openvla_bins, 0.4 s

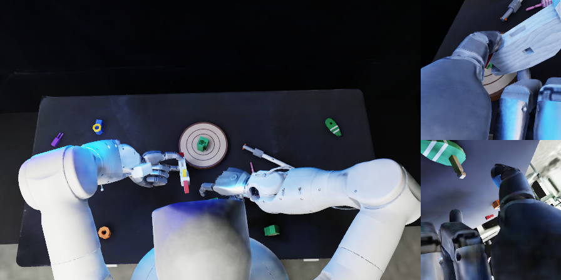R 8 192 1157, -39 56 73, 60 76 -26, 58, tips -53 -61 203, -52 -131 203, -26 -75 100, -5 -78 94, 13 -85 83. L -93 72 1172, 98 -10 14, -3 68 73, 33, tips -44 76 196, -46 121 198, -25 76 99, -4 79 94, 15 84 84. Camera 1231, -1 -36 -93

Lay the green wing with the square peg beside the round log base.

126 131 134 125 128 130 159 128 128 128 128 128 128 128 128 128 128 128 128 128 128 128 128 128 128 128 128 128 0 128 128 128 128 128 128 128 128 128 128 128 128 128 128 128
